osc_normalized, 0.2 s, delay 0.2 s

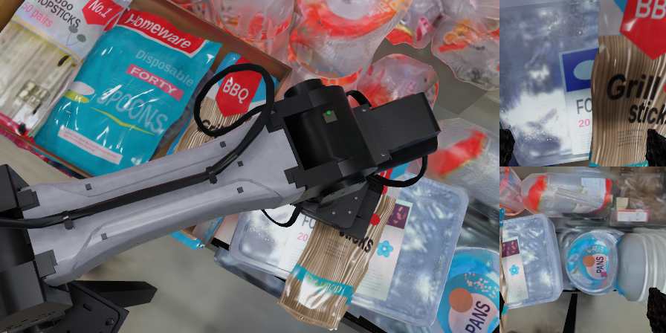R 273 -278 423, 47 0 -88, -3 -100 -2, 94. L 278 -26 260, 1 -9 -100, 6 -99 9, 88. Camera 153 -3 899, 19 10 -98, 47 -88 0

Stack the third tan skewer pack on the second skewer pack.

[0.000, 0.000, 0.000, 0.000, 0.000, 0.000, -1.00, 0.006, 0.155, 0.003, -0.044, 0.003, -0.012, -0.87]
